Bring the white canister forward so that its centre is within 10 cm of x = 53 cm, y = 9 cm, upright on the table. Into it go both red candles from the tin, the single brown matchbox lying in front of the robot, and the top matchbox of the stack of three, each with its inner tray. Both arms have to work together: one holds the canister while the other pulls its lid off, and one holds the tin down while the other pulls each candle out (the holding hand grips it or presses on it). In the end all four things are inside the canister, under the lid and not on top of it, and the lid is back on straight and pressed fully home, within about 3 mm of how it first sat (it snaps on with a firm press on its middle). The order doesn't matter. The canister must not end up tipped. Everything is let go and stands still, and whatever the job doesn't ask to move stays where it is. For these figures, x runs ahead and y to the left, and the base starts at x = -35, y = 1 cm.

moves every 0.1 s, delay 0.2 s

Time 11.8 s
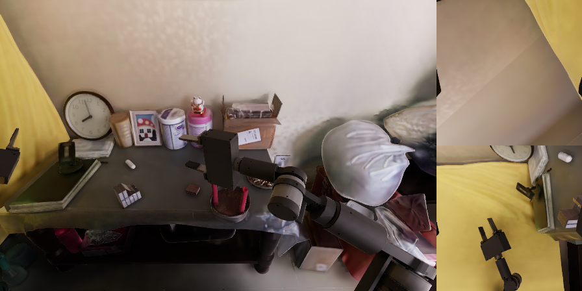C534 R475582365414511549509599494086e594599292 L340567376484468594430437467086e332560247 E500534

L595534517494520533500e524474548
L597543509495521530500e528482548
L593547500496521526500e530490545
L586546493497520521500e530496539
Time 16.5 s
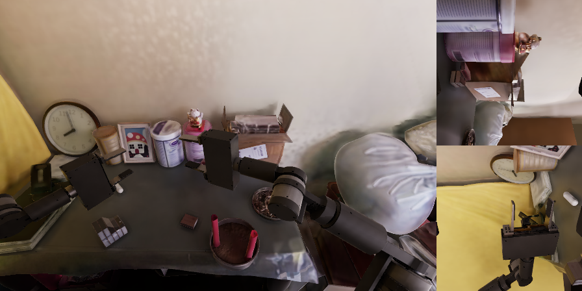C534 R475582367413511549509599494086e594599294 L421602381559500581500400499086e356546288 E500534

B518499500
B518499500
B518499500
B519500500
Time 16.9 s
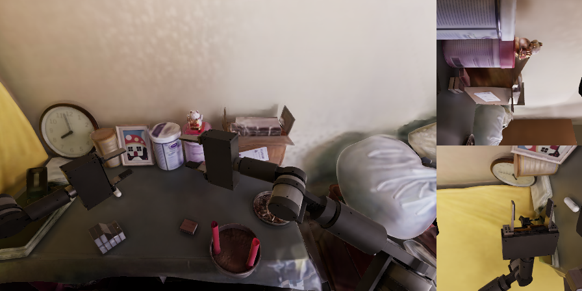C534 R474587371413511549509599494086e593605298 L421608385559500581500400499086e355552292 E500534

B519500500
B519500500
B519500500
B519500500
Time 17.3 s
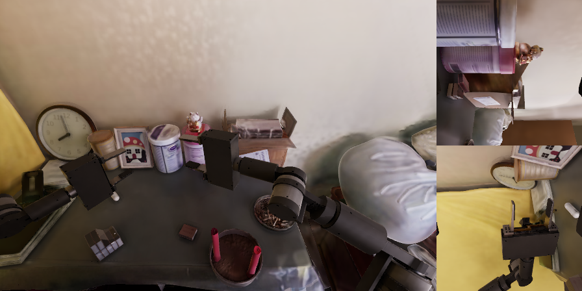C534 R476583366413511549509599494086e594601293 L422603380559500581500400499086e356547287 E500534

B519500500
B519500500
B519500500
B519500500
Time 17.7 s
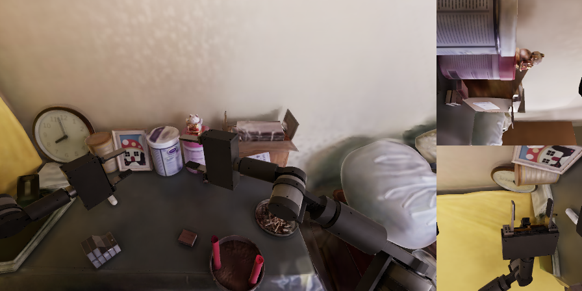C534 R474583368414511549509599494086e592601294 L420603382560500580500400499086e354547289 E500534

B519500500
B519500500
B519499500
B514499500
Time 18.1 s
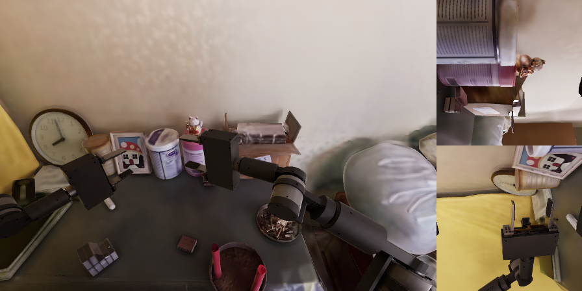C534 R474584366413511549509599494086e593601293 L421604380559500581500400499086e355548286 E500534

B509499500
hold
hold
hold
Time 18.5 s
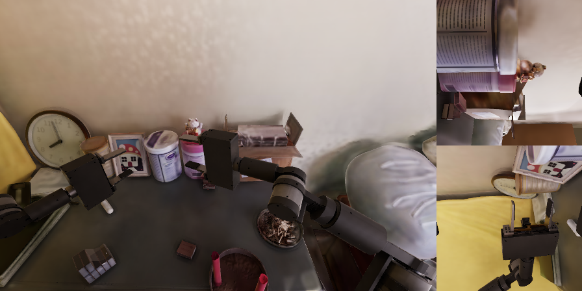C534 R474585365413511549509599494086e592602291 L420605378559500581500400499086e355549286 E500534

hold
L504502513499500501500e509499507
L518505540499499502500e531503524
L537503555e548510534
L539500542500499499500e541512526
L520500516e519507511
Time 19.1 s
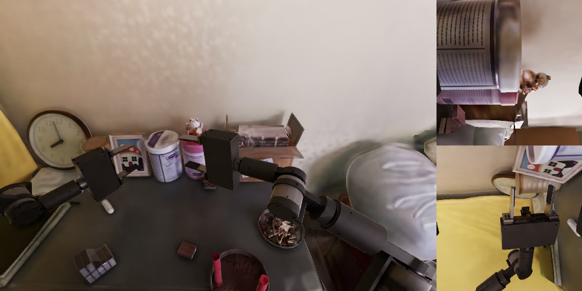C534 R474585365413511549509599494086e592602291 L425606389558501581502400499086e361550291 E500534

L505500502
hold
hold
hold
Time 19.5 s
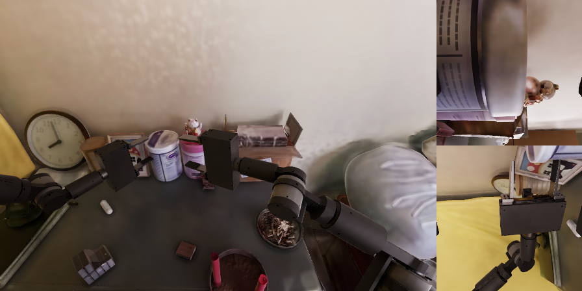C534 R473585365413511549509599494086e592602291 L433605397558500582501400499086e370552296 E500534

hold
L500500500500500500460
L500500500500500500460
L500500500500500500460
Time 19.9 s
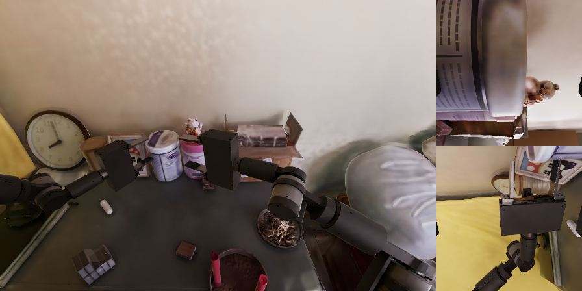C534 R474585365413511549509599494086e592602291 L433605397558500581501400499075e370552296 E500534

L500500500500500500460
L500500500500500500466
L500500500500500500477
L500500500500500500477
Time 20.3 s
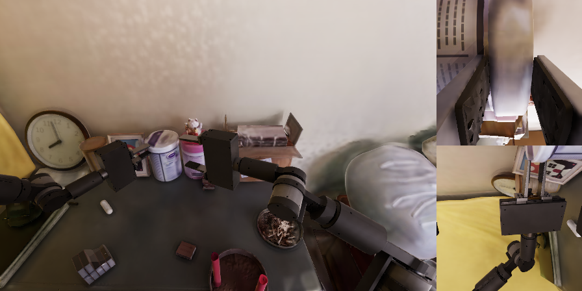C534 R474585365413511549509599494086e592602291 L433605397558500582501400499024e370552296 E500534

L500500500500500500477
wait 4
R498504501500500500460 L498495498
R497508502500499499460 L496491495
R498506501499499499460 L496493496
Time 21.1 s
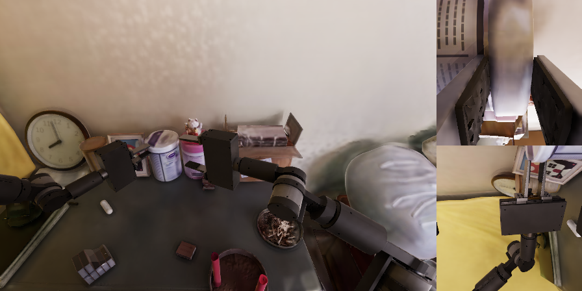C534 R473585365414511549509599494075e592602291 L433605397558500582501400500024e370552296 E500534

R498505501499500499460 L497495494
R497509502499500498465 L497493491
R497511502499500498481 L496494489501501500490
R497510502e494504497 L497497487
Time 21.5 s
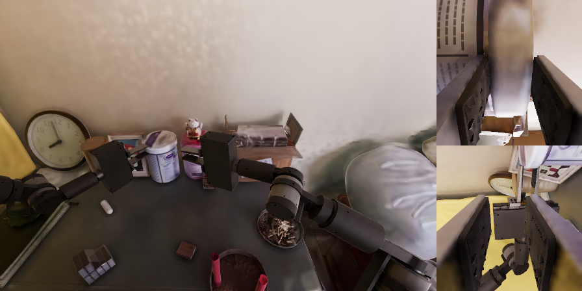C534 R472588365413513548511599493010e592602292 L431604394558501582501400501024e367550294 E500534

R496510502500500499500e493504497 L498499486500501500490
R496511501499500498500 L497500487
R498506501 L498499493
R498506501 L499499492500501499490
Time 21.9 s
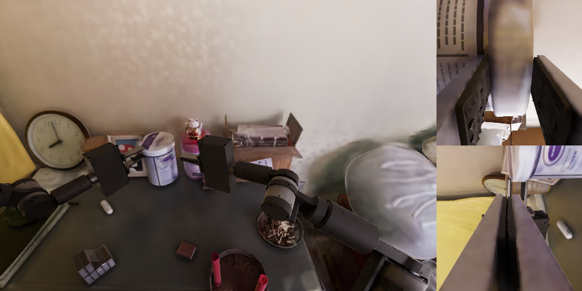C534 R471592366414515548513599492000e590602291 L430603388559501581501400500024e363548292 E500534

R497509502499500499500 L499500488
R496511502 L498500486500502500490
R496511502499500498500 L498499486
R497510502 L498499487500502500490
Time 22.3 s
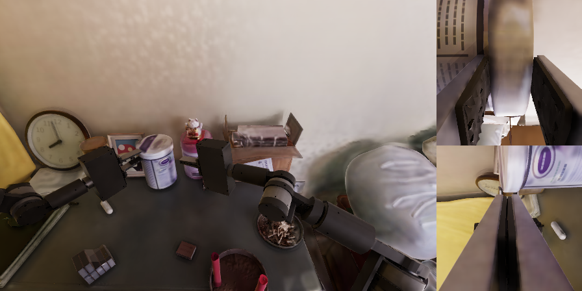C534 R470596367414517548515598491000e589602291 L429603384560501580501400501024e361548290 E500534

R497510502499500498500 L499500486500503500490
R498506501 L499499492
R498506501 L499499492501502500490
R497509502499500499500 L499499488501503500490
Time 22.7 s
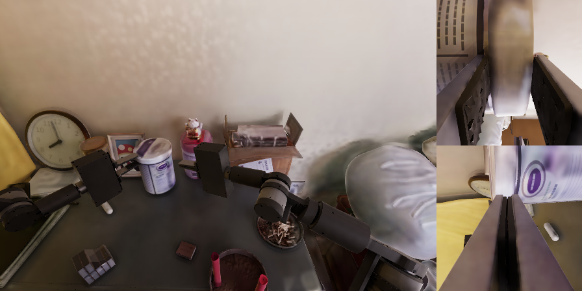C534 R469600368414520548517598490000e587602292 L429603378563501578501400501024e357547287 E500534

R497510502499500498500 L499500486500503500490
R496510501499500498500 L499500487500503500490
R496511502 L499499486500503500490
R496510502499500498500 L498499486500503500490
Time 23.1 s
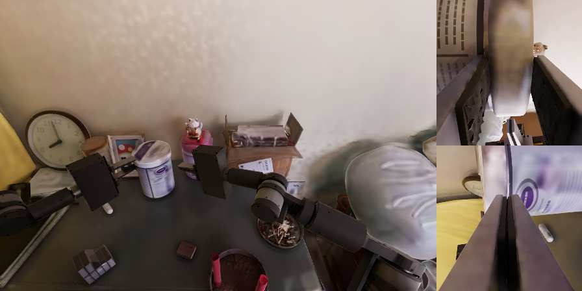C534 R468604369415523548519597488000e586601292 L428604373565501576501400500024e355547285 E500534

R498506501 L499499492
R498505501 L499499492500502499490
R497510502499500499500 L499500488500503499490
R497511502499500498500 L499500486
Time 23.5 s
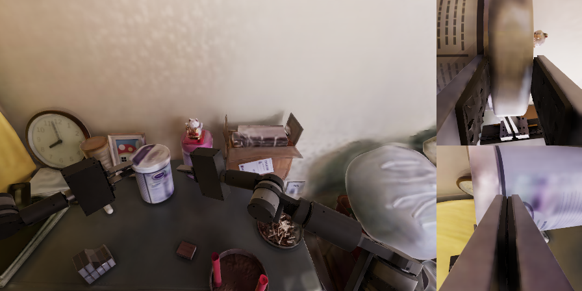C534 R466607369415525547521597487000e584600292 L428604368568501573501400500024e353546283 E500534

R497510502 L499500486500503500490
R496509502499499498500 L498499487500503500490
R497509502 L499499488500503500490
R498505501 L500499492
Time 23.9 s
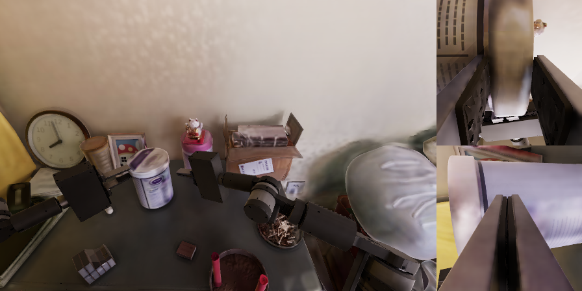C534 R465612370416527547524596486000e583600292 L428604363572501570501400501024e350546281 E500534

R498506501499500499500 L499500493501501500490
R498506501 L499500491501502500490
R498506501 L499499491
R498504501 L500499495
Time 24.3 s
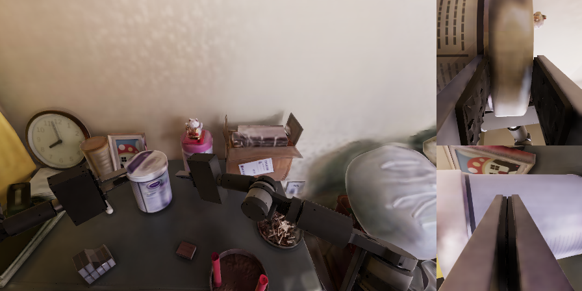C534 R464615371416529546525596485000e582598293 L427604359573501568501400500024e349546279 E500534

R498504500500500499500 L500500496500501500490
R498504501 L500500494
R499505501499500499500 L499499493500502500490
R499504501 L499499494
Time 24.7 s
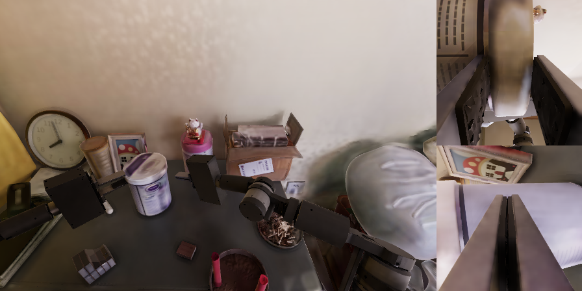C534 R463617371416530546526595485000e581598293 L427604356574501567501400500024e348546278 E500534

R499503500 L500499496
R499503500 L499501497
R498504501500500499500 L500502497500501500490
R498504501 L500503497
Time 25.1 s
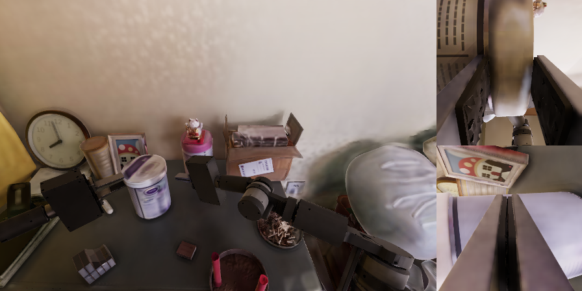C534 R463618372417531546527595484000e580597293 L427604354576501565501400500024e347546277 E500534

R499503500 L500502498
R499503500 L500502498
R499503501499500499500 L500502498
R499502501 L500501498
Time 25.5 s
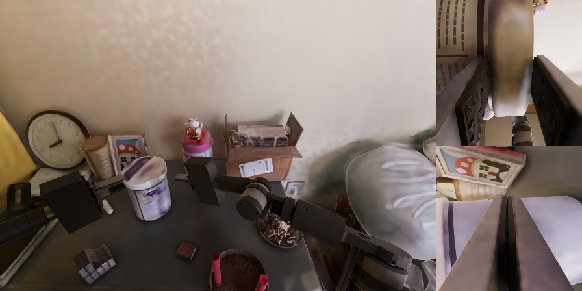C534 R462619372417532546528595484000e579596293 L427605353577501564501400500024e346546277 E500534

R499501500 L500502499
R499502500 L500502500
R499502500 L500502500
R499503500 L500502500
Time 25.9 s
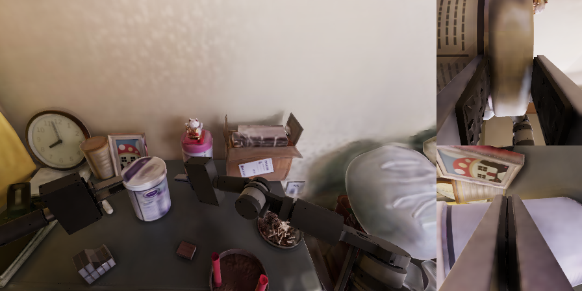C534 R462620372417533546528595483000e578596293 L427605352576500564501400500024e346547277 E500534

R500503501 L500502500
R500502501 L500503500
R499502500500500499500 L500503500
R499502500 L500503500
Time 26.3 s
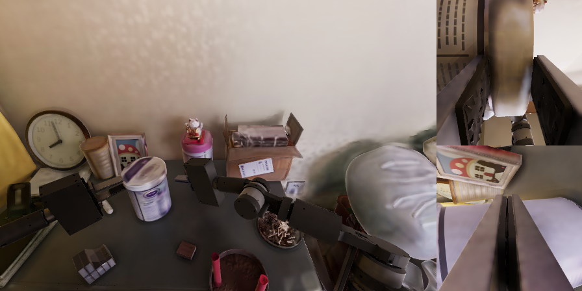C534 R462621372417533545528594483000e577596293 L427605352577500564500400499024e346547277 E500534

R499502500 L500502500
R499502500 L500502500
hold
hold
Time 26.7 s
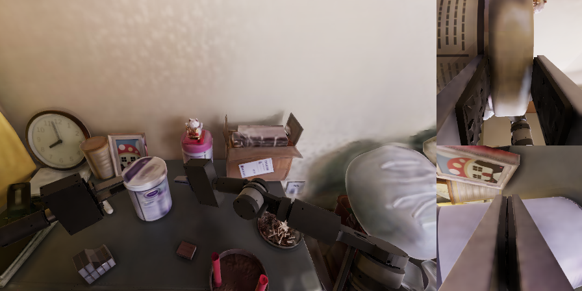C534 R462622372418534546529594483000e577596293 L427606352577499564499400499024e347548278 E500534

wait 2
L500500500500501500514
L500500500500501500513
L500500500500500500507
hold
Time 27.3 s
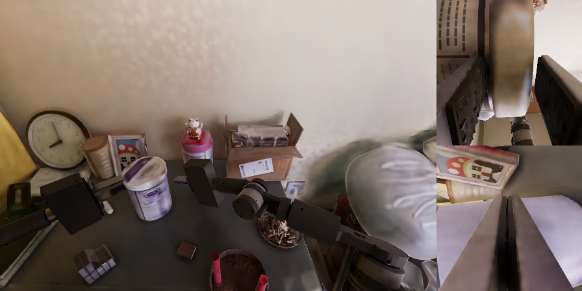C534 R461622372418534545529594483000e576596293 L427606353577499564500400499033e347548278 E500534

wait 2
R499500499 L496500497
R497500499 L492500493
R496500499 L492503493
R495500498 L493505495
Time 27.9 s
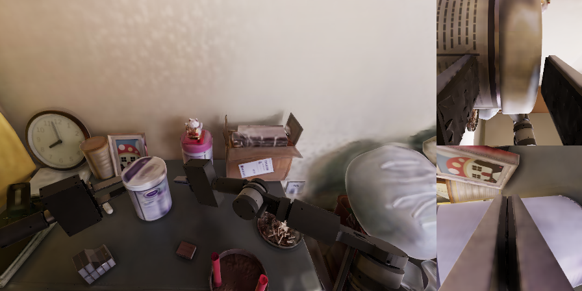C534 R461622372418534546529594483000e576596293 L426607352577500564501400500037e346548277 E500534

R496500498 L496508497
R496500498 L499510499
R497500499 L501508500501500499500
R498500499 L501507500
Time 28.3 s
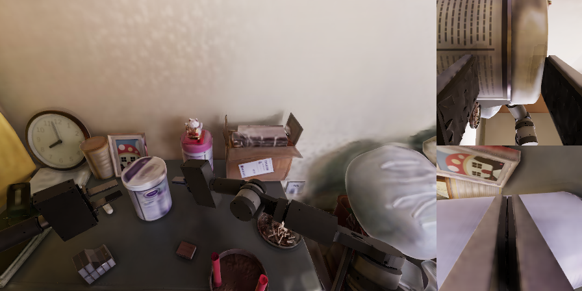C534 R459622372418534545529594484000e575595292 L423610350577500564500400500037e345550276 E500534

R498500499 L500508500
R497500499 L500508500
R497500499 L501508500
R498500499 L501507501
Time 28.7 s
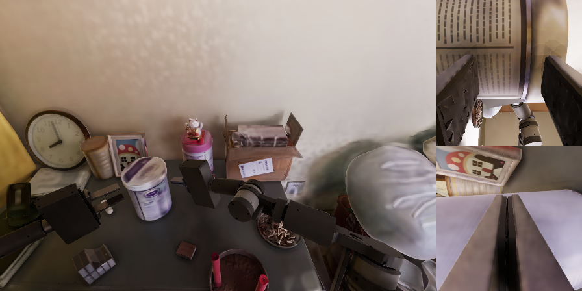C534 R458622371418534545529594484000e574595292 L424613349577499564500400499037e346553278 E500534

R498500499 L501506501
R498500499 L501506500
L501504500
R499500499 L502502501500500499500
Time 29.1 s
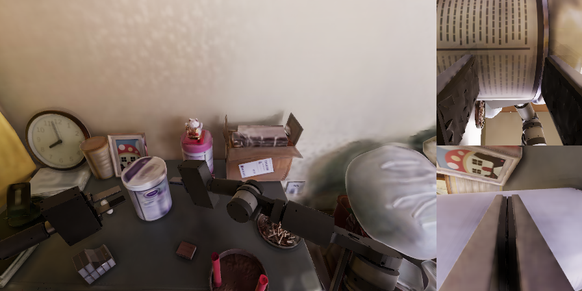C534 R457622371418534545529594484000e573595292 L424616350577499564500400499037e347555280 E500534

R498500499 L502501502
L502502502
R499500499 L502502502
R499500499 L503502501
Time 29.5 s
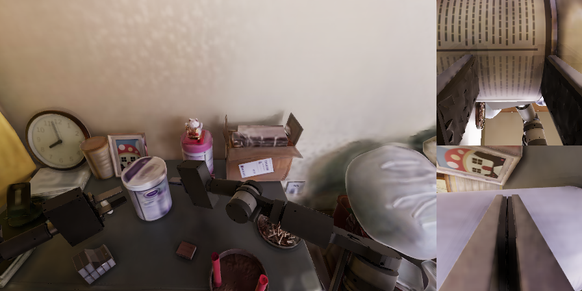C534 R457622371418534546529594484000e573595292 L425617350577498564499400498037e348557281 E500534

L502501501
R498500500 L502500501
R498500500 L502500501
R498499499 L502500501
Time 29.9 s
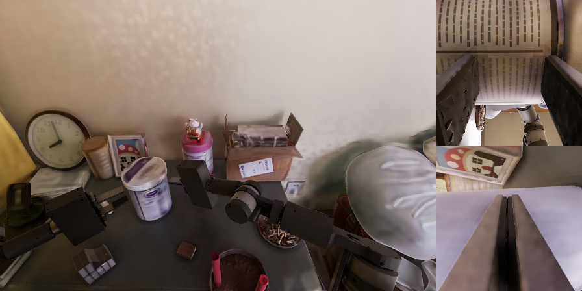C534 R457622371418534546529594484000e572595292 L426617351577498564499400499037e349557281 E500534

R498500499 L502500501
R498500499 L502500502
hold
Re501496503
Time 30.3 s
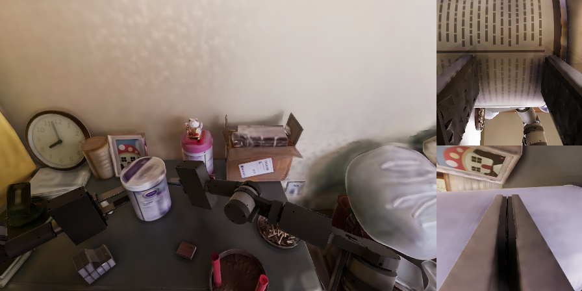C534 R456623370418534545529594483000e572595292 L426617352577498564499400499037e349557282 E500534

R499500499e501496502 L501500501
R498500499 L502500501
R498500499 L502500501
R498500499 L502500502
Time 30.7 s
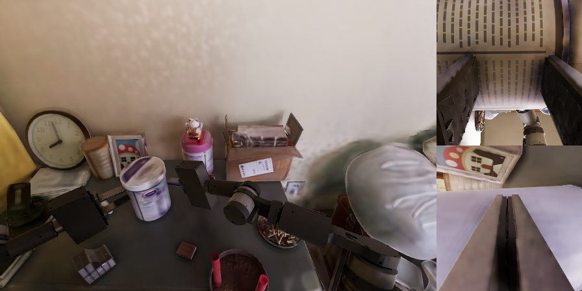C534 R456623370418534546530594483000e572594292 L427617352577498564499400498037e350557282 E500534

L502500501
hold
R499500498
R499500498
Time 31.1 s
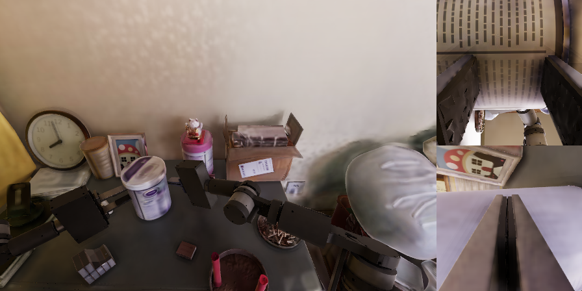C534 R456622371418534546529594483000e571594292 L427617353577498564499400498037e350557283 E500534

hold
hold
R498499499
R499499499
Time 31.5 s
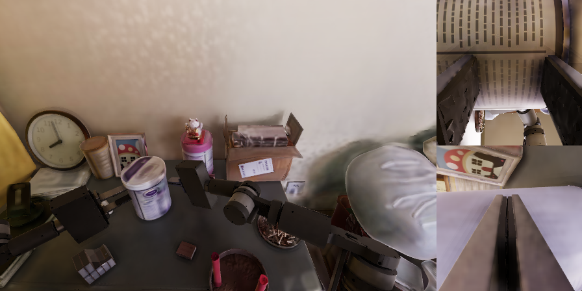C534 R456622371418534546529594483000e572594292 L427617353577498564499400498037e350557283 E500534

hold
R498500498
R498500499
R498500499
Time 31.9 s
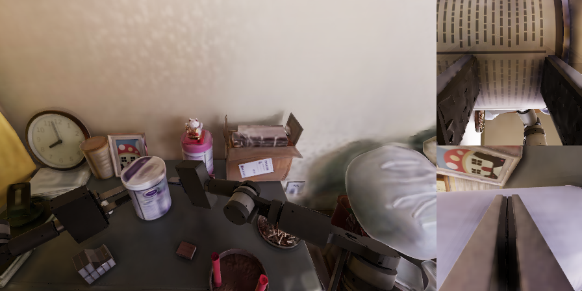C534 R456622371418534546530594483000e572594292 L427617353577498564499400498037e350557283 E500534

R497500498
R497500497
R497500497
R498500498
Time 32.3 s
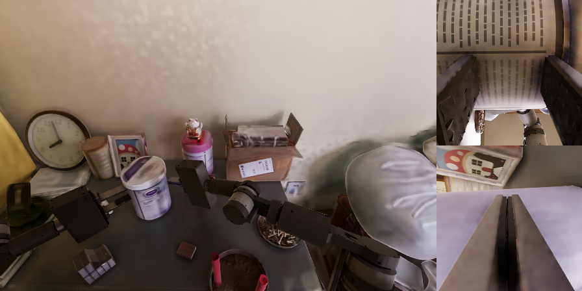C534 R456623371418534547529594483000e571594292 L427617353577498564499400498037e350557283 E500534

R498499498
R498499498
R498500498
R498500498
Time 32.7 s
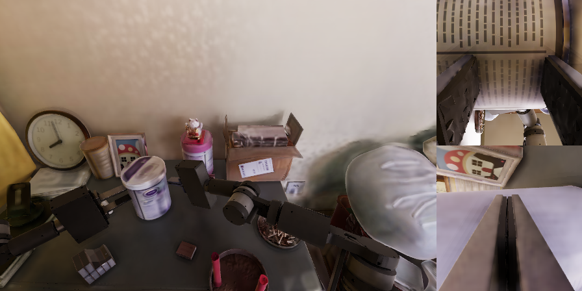C534 R456623371418534547529594483000e571594292 L427617353577498564499400498036e350557283 E500534

R498499498
R498499498
R498500498
R498500498
R498499498
R498500498
R498500497
R498499497
R498499498
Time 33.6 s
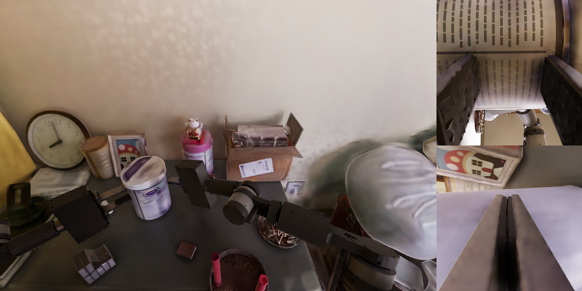C534 R456623371418534547529594483000e571594292 L427617353577498564499400498036e350557283 E500534

R498499498
R498500498 L500496500501500500512
R498500498 L500493501501500500512
R498500498 L500497501500500500505
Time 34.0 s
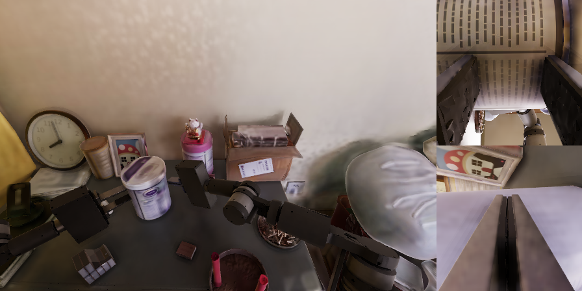C534 R456623371418534547529594483000e571594292 L427617353576498564498400498040e350557283 E500534

R498500498
R498499498
R498499498
R498500498
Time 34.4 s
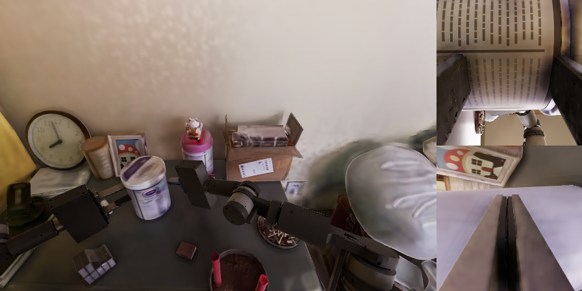C534 R456623371418534547529594483000e571594292 L427617353576498565499400498048e350557282 E500534

R499500498
R498499498
R498499498
R498500498
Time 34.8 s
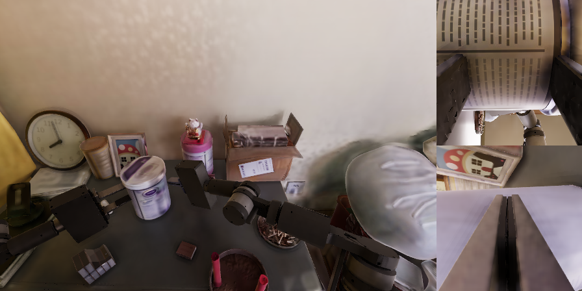C534 R456623371418534547529594483000e571594292 L427617353576498565499400498048e350557282 E500534

R498500498
R498499498
R499500498
R498500498
R498499498 L501497500500500500509
R498500498 L501495500500500500509
R498500498 L500496500
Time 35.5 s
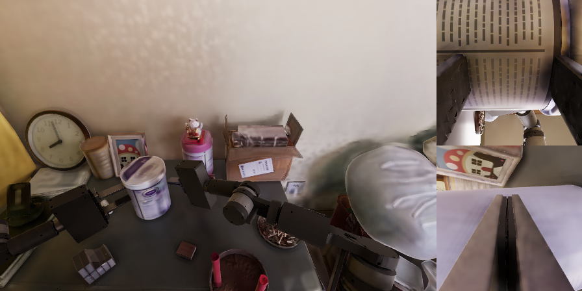C534 R456623371418534547529594483000e571594292 L427617353576498565499400499051e350557282 E500534

R498500498 L500498500
R499500498
R499499498
R498499499
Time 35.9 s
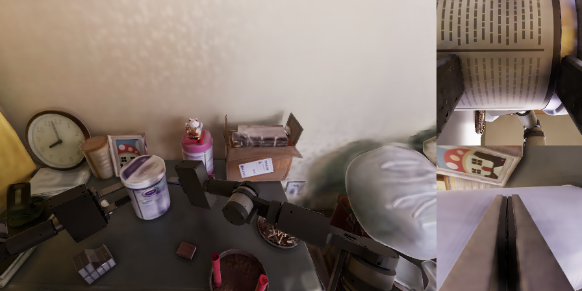C534 R455622371418534547529594483000e571594292 L426616353576499565500400499056e349556282 E500534

R498500499
R498500498
R499500498
R499500498
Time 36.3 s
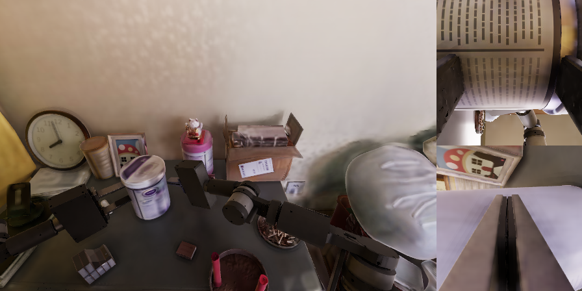C534 R455622371418534546529594483000e571594292 L426616353576499565500400499056e349556282 E500534

R498500498
R498499498
R498499498
R499500499
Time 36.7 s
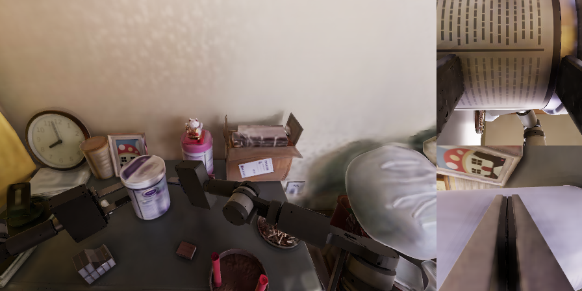C534 R456623371418534547529594483000e571594292 L426616353576499565500400499056e349556282 E500534

R498500498 L501497500500501500507
R498499498 L501495500500501500507
L501496501
R498500498 L500498500
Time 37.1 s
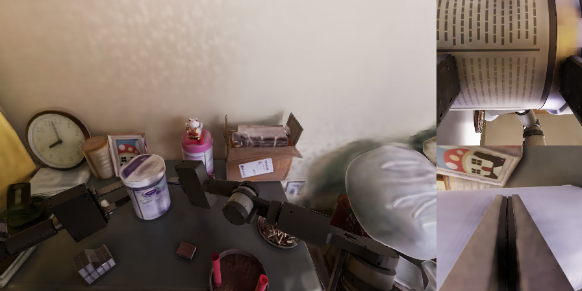C534 R456623371418534547530594483000e571594292 L427616353576499564500400499062e349556282 E500534

R498500498
R499500498
hold
R498500499 L501498501
R498499499
R499499498
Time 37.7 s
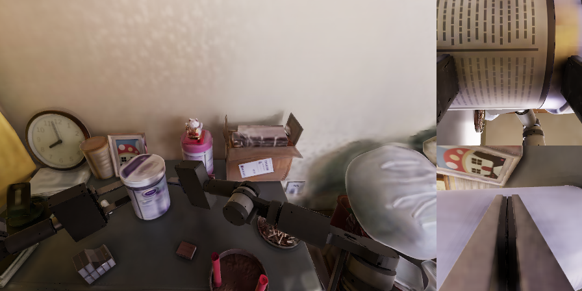C534 R456623371418534546529594483000e571594292 L427615353577499564500400499063e349555282 E500534

R499500498
R498500498
R498499498
R498500498
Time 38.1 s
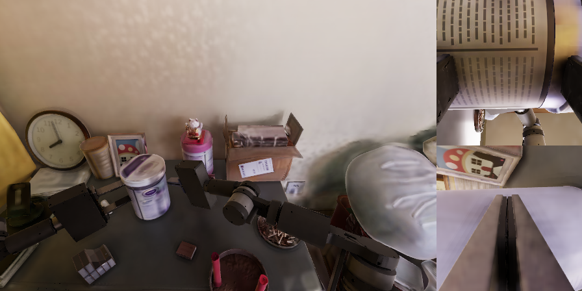C534 R456623371418534546530594483000e571594292 L427615353577499564500400499063e349555282 E500534

R498500498
R501499499 L500503499500500500484
R504499501 L499508499500500500484
R505500501 L497507497500500499493
R505500502 L494506494
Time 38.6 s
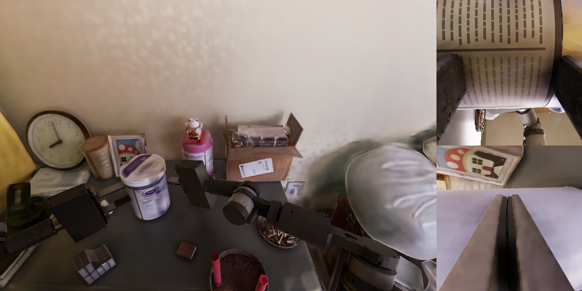C534 R456622371418534546529594483000e571594292 L427616352577499564500400499051e349556282 E500534

R503500501 L493501494
R501501500 L493496494500500501500
L496491497499500502500
L499488500
